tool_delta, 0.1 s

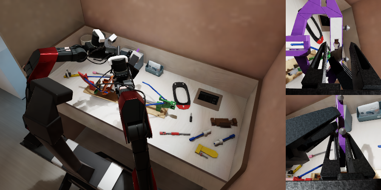R -59 601 749, 15 26 95, 83 49 -26, 8. L -55 586 775, 93 30 19, 35 -83 -43, 30. Camera 854, 0 74 67, 100 0 0

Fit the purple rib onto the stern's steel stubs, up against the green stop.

R502498499501501500492 L506496470503502499501
